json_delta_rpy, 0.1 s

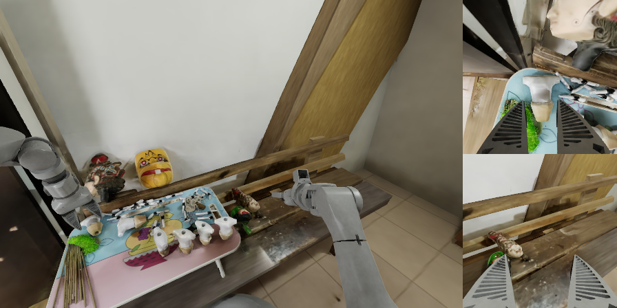R 508 -227 65, 76 0 -65, -1 -100 -1, 119. L 375 571 56, 14 4 -99, 67 -74 7, 61. Base. Camera -120 23 640, 87 0 -50, 0 -100 0

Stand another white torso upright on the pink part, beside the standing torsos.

{"left": {"position": {"x": 2.2, "y": 0.5, "z": -2.4}, "rotation": {"roll": 0.0, "pitch": -0.2, "yaw": 0.1}, "grip": 0.50}}
